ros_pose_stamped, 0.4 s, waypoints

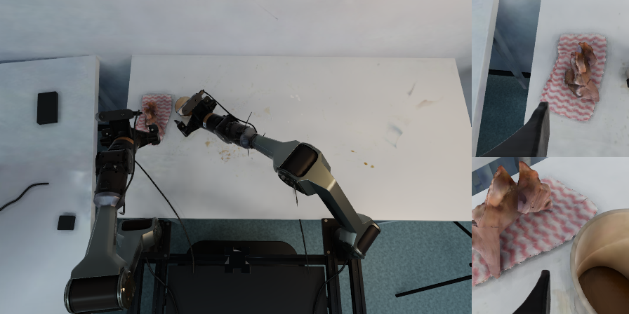R 395 211 46, 50 64 -59, 79 -62 0, 94. L 271 324 192, 68 10 -73, 14 -99 0, 91. Camera -40 44 964, 30 0 -96, 3 -100 1
right_pose: {position: {x: 0.3955, y: 0.2106, z: 0.0465}, orientation: {x: -0.801, y: -0.389, z: -0.408, w: 0.201}}
right_gripper: {position: 0.0939}
left_pose: {position: {x: 0.2712, y: 0.3241, z: 0.1916}, orientation: {x: -0.927, y: -0.062, z: -0.369, w: 0.027}}
left_gripper: {position: 0.0911}

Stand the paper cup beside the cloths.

right_pose: {position: {x: 0.3543, y: 0.1578, z: 0.1036}, orientation: {x: -0.802, y: -0.386, z: -0.408, w: 0.202}}
right_gripper: {position: 0.0950}
left_pose: {position: {x: 0.2712, y: 0.3243, z: 0.1915}, orientation: {x: -0.927, y: -0.061, z: -0.369, w: 0.028}}
left_gripper: {position: 0.0915}
